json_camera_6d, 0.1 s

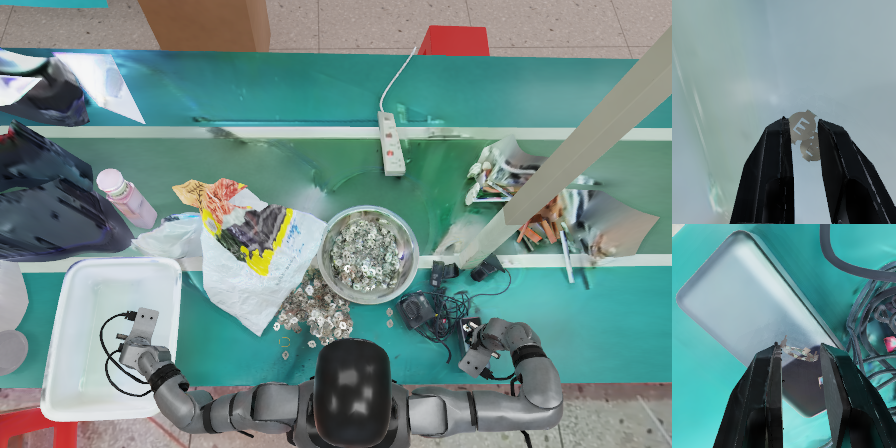R 340 296 1051, -3 37 93, -83 -53 19, 20. L -504 296 1071, -42 8 90, 87 31 38, 16. Camera 1149, 2 -37 -93
{"right": {"position": [0.340, 0.296, 1.051], "rotation": [-0.561, 0.764, -0.320, -0.828, -0.530, 0.186], "gripper": 0.020}, "left": {"position": [-0.504, 0.296, 1.071], "rotation": [0.253, -0.946, 0.200, 0.872, 0.313, 0.376], "gripper": 0.016}}

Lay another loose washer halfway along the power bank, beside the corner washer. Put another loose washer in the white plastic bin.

{"right": {"position": [0.340, 0.295, 1.054], "rotation": [-0.561, 0.763, -0.321, -0.828, -0.530, 0.186], "gripper": 0.000}, "left": {"position": [-0.504, 0.295, 1.071], "rotation": [0.254, -0.946, 0.200, 0.871, 0.314, 0.377], "gripper": 0.028}}
